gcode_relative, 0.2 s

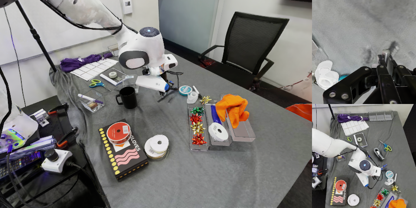R 642 -207 91, 21 11 -97, -45 90 0, 10. Camera 261 -728 607, 40 62 -68, 81 -59 -6

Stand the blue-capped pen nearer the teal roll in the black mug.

G91 G1 X-7.7 Y4.9 Z5.2 A-2.5 B2.2 C1.6 S0.0
